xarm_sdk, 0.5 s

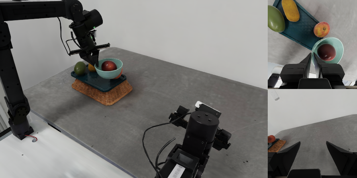R 276 -283 160, 95 15 -28, 7 -96 -27, 85. L 334 198 190, 21 -13 -97, 46 -86 22, 5. Camera -199 -345 585, 68 45 -58, 54 -84 -1
right.set_servo_cartesian([276.4, -282.9, 160.3, -136.4, -67.3, -37.0])
right.set_gripper_position(839)
left.set_servo_cartesian([334.1, 197.6, 189.6, 167.5, -6.8, 29.7])
left.set_gripper_position(49)

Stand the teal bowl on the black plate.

right.set_servo_cartesian([278.1, -288.0, 165.1, -135.2, -68.2, -39.6])
right.set_gripper_position(850)
left.set_servo_cartesian([341.8, 263.1, 185.6, 167.7, -6.5, 34.4])
left.set_gripper_position(0)
